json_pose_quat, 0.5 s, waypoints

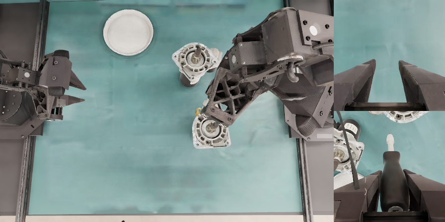R -38 -91 354, 2 9 -100, -88 48 2, 22. L 2 220 172, 1 -57 -82, -100 1 -1, 24. Camera -164 13 799, 19 -2 -98, 1 -100 2
{"right": {"position": [-0.038, -0.091, 0.354], "rotation": [0.033, -0.510, 0.859, 0.034], "gripper": 0.022}, "left": {"position": [0.002, 0.220, 0.172], "rotation": [0.206, 0.671, -0.680, 0.213], "gripper": 0.024}}

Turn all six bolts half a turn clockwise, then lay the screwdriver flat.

{"right": {"position": [-0.118, -0.102, 0.320], "rotation": [0.011, -0.599, 0.800, 0.017], "gripper": 0.000}, "left": {"rotation": [0.206, 0.671, -0.679, 0.214], "gripper": 0.025}}
